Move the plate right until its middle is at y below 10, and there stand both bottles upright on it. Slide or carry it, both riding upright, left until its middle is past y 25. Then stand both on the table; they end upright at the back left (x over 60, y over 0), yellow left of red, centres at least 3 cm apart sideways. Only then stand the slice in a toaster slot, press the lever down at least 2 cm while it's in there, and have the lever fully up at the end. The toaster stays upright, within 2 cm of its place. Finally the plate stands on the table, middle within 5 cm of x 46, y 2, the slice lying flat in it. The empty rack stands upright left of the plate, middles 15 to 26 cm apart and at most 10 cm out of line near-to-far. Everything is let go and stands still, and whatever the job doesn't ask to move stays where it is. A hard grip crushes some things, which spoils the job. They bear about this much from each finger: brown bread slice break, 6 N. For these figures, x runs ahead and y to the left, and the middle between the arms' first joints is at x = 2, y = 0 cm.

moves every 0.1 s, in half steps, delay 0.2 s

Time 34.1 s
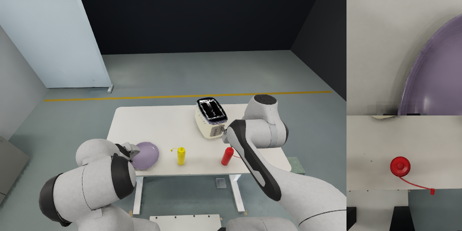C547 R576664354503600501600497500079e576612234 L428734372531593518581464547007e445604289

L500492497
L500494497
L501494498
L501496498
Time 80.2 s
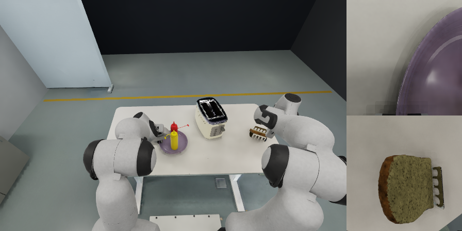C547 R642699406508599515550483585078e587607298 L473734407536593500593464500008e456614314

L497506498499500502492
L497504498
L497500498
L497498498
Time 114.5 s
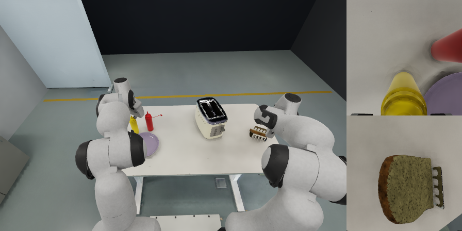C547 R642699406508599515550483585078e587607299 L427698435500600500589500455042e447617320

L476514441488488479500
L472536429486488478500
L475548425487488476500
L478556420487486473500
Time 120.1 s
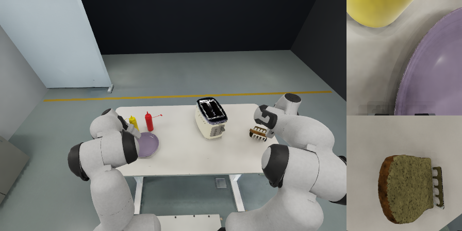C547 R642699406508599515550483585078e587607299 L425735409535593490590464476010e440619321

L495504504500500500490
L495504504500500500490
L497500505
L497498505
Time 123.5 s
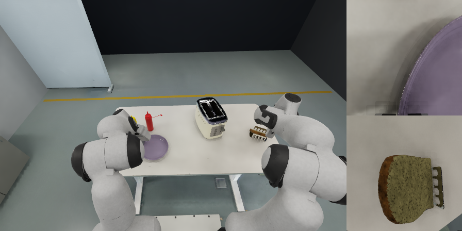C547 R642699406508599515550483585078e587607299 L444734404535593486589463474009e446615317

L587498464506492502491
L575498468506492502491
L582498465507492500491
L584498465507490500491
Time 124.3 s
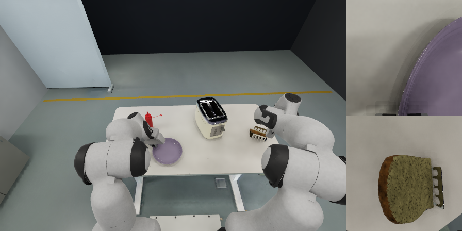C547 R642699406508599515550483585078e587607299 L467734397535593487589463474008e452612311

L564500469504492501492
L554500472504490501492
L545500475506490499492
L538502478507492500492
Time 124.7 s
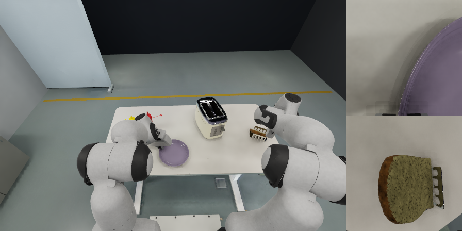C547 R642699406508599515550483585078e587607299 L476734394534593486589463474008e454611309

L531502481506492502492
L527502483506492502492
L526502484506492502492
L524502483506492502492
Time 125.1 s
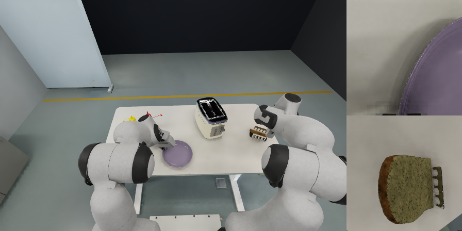C547 R642699406508599515550483585078e587607299 L481734392535593487589463474008e455610308

L524504483504492501492
L522504484504492501492
L518504486504492501492
L511504488506492502492
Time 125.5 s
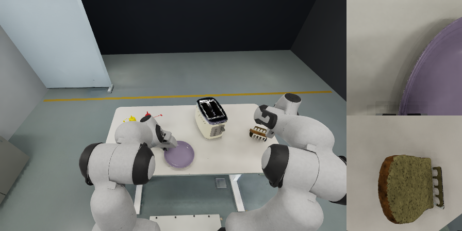C547 R642699406508599515550483585078e587607299 L483734392535593487589463474008e456610308

L510502490506492502492
L507502490506492502492
L507502490504492501492
L507502490504492501492
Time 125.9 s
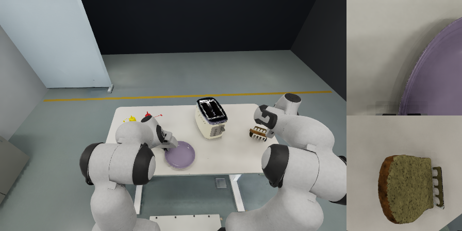C547 R642699406508599515550483585078e587607299 L484734391535593487589463474008e456610308

L505500493504494501492
L502498497
hold
hold
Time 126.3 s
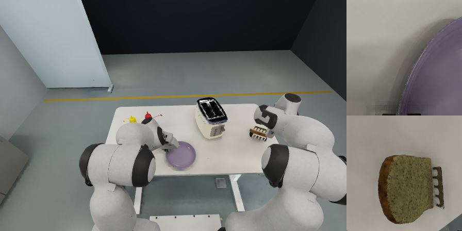C547 R642699406508599515550483585078e587607299 L485734390534593490590464476008e456610306

hold
hold
L499502502498502499528
L499502502498502499528
L499500502498502499524
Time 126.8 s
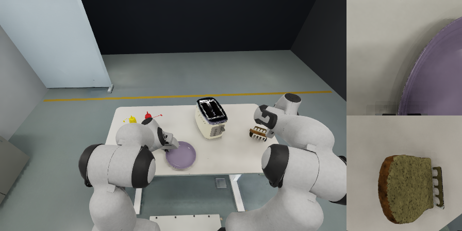C547 R642699406508599515550483585078e587607299 L485734390534593491591465477010e457609306

hold
hold
hold
hold
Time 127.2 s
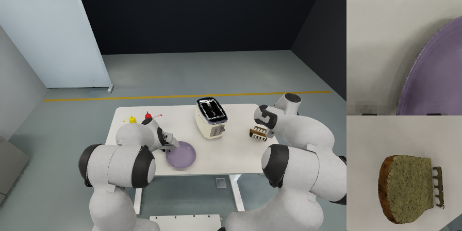C547 R642699406508599515550483585078e587607299 L485734390534593491591464477036e457609306

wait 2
L494484505
L488470506
L469446505500500500500
L451428499500498503500
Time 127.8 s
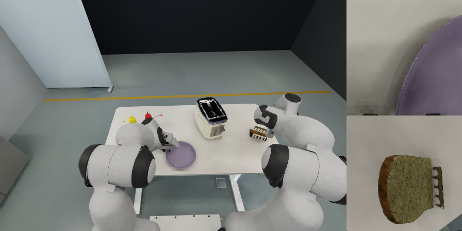C547 R642699406508599515550483585078e587607299 L485733390535593490590464477035e456609305

L440416494501496506500
L428420480501492508500
L421428470501490513500
L414440458500488514500
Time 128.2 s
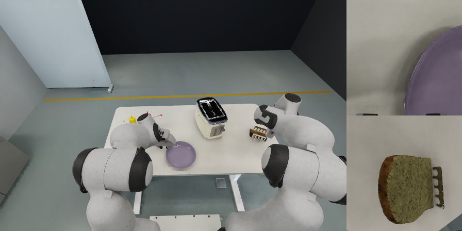C547 R642699406508599515550483585078e587607299 L479724391535593491590464477035e454607300

L434458458499488512500
R495510504500498500500 L434462455499488512500
R493518507 L431460453498486513500
R487528511500496500500 L422456451500486514500
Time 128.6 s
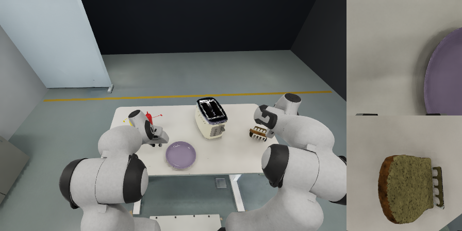C547 R642699406508599515550483585078e587607299 L469718389532594493592467480035e452605292

R490528510 L436462459499488512500
R484550518501492498500 L434460458501488513500
R480568525501490498500 L431460456500486514500
R474586533504488498500 L422456451500484514500
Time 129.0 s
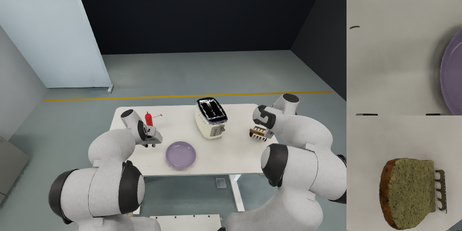C547 R641701406508599514549484586078e587608300 L459712385528596494595471485035e451603285

R480574528504488498500 L439464459499488512500
R488574523504490501500 L435462456499488512500
R499570519504492501500 L431462456501486513500
R502570518506494502500 L423458452500484514500
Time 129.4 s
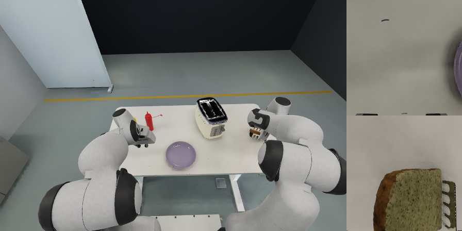C547 R637710410508599513546485587078e588610305 L449707382524597496596475490035e450603278

R503556517506496502500 L440466460499486512500
R508532523506496502500 L439464459499486512500
R513508529507496500500 L434462458501486513500
R519490538507496500500 L425458454500486514500
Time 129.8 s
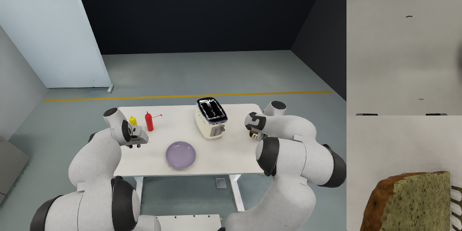C547 R637718411508599512545485588078e589612310 L438701378520598497598480495035e450602271

R519490536506496502500 L440468460499488512500
R520488537505496503500 L439466459499486512500
R523486536 L436464459501486513500
R525482540 L425458456500484514500
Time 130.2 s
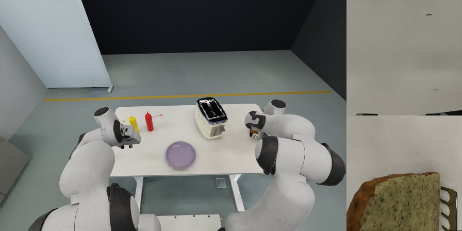C547 R639715415509598515545483588078e589613311 L428696374516599498599484500035e450603266

R523488534 L442466464499488512500
R519490531 L440462464499486512500
R518494530 L434460465499486512500
R518494530 L422454464500484514500
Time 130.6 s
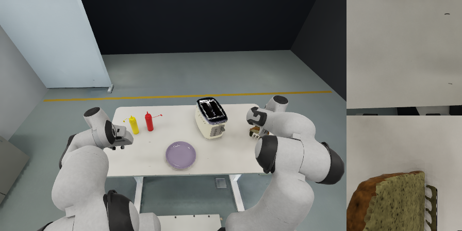C547 R641711418509598515545482588078e590614313 L419691369512599499599488505035e451603262

R516498526 L439462471499488512500
R510504520501496506500 L438460470499486512500
R507508515501496506500 L434460468498486513500
R505510511501496506500 L426456466498486513500
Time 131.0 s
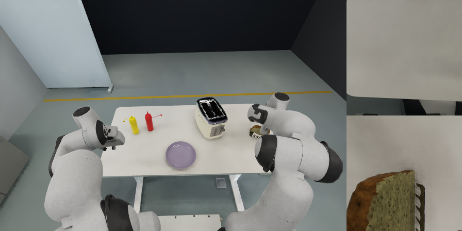C547 R643709421510598515545482588078e590615314 L409686366508600500599492510035e452604259

R506510509501496506500 L430458467499486512500
R504510508501496506500 L439462471499486512500
R504510508500496503460 L461474479499490509500
R503506507500498503460 L480484486498494506500
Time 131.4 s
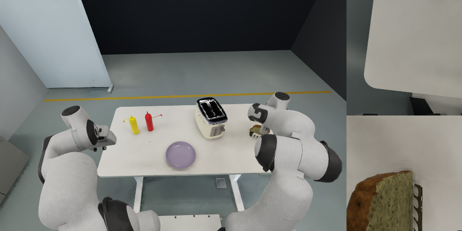C547 R643710421509598515545483588078e590615314 L400681362504600501599496515035e452604258

R501504506500498500466 L491492491497496505500
R499500502500500500487 L496494492497496505500
R500498500500500500506 L496494492497496505500
L496494492497496505500
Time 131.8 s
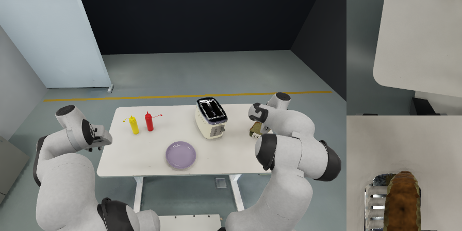C547 R644711423507599515544483588025e591616316 L397679361502600501599498516035e453604257

L496494495
L500496497
R500498497500500500492
R500498497500500500492
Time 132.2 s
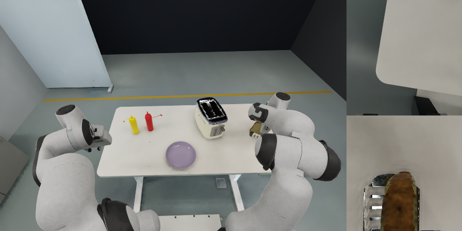C547 R644711423507599515544483588025e591616316 L396679360500600499598500518035e453604257

R498498499
R500500497
R498500499
R498498499
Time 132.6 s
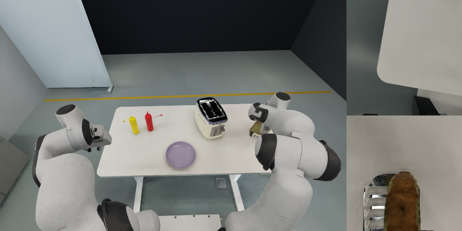C547 R644711423507599515544483588015e591616316 L396678360500600499598500518035e453604257

R496482495
R496466492
R494444488
R492430487
R493430485
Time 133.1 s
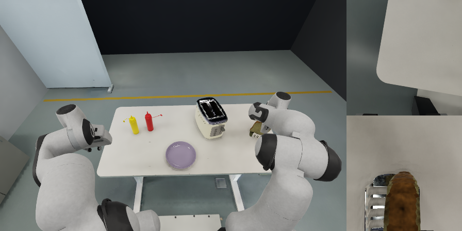C547 R644709422507599515544483588015e591616315 L396678360500600499598500518035e453604257

R495438487
R497452488
R498466489
R500474490
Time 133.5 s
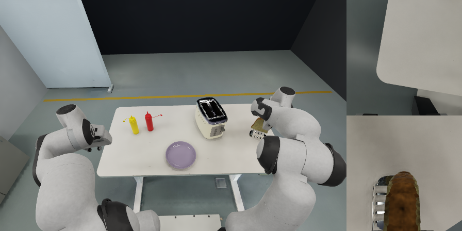C547 R643699421506599516544483588015e590613311 L396678360500600499598500518035e453604257

R500478490
R500478493
R500476493
R500474493
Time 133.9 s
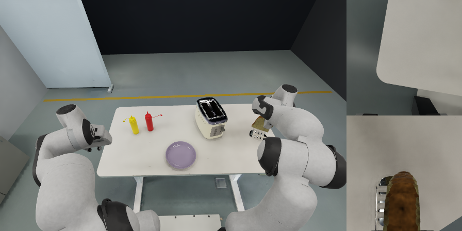C547 R642696421505599516544483588016e590612309 L396678360500600499598500518035e453604257

R501476491
R501482491
R502488494
R502494494
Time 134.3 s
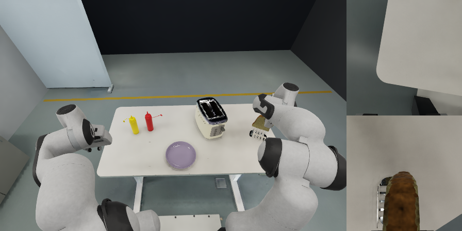C547 R642693420505599516544483588016e589611308 L396678360500600499598500518035e453604257

R502496494
R503496495
R503496495
R502496494
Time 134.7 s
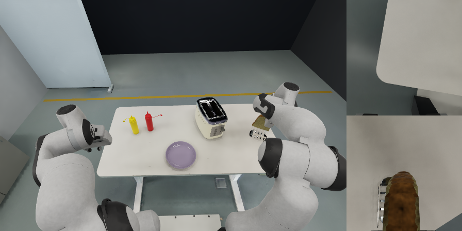C547 R642693420505599516544483588016e589611307 L396678360500600499598500518035e453604257

R501496496
R500498497
hold
hold
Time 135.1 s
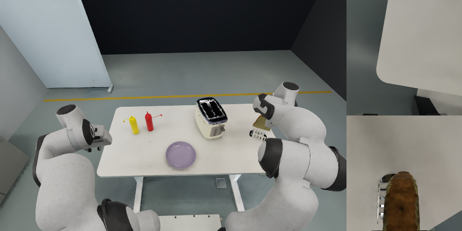C547 R643692420507599516543483589016e589611307 L396678360500600499598500518035e453604257

hold
hold
hold
hold
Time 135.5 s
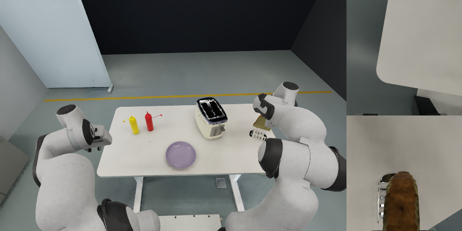C547 R642692420507599516544483588016e589611307 L396678360500600499598500518035e453604257

hold
hold
R498486499
R496470499
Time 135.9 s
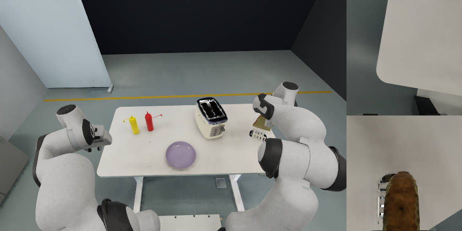C547 R642692420507599515544483588016e589611307 L396678360500600499598500518035e453604257

R477438508499508502500
R458408517499514502500
R437410529499520502500
R424424537498524503500
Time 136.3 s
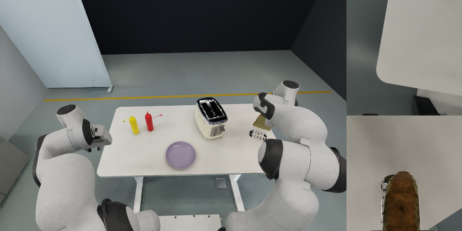C547 R640687419507599514547484587016e588610305 L396678360500600499598500518035e453604257

R420446539498526503500
R421462542497526505500
R421468545497528505500
R423470546497528505500
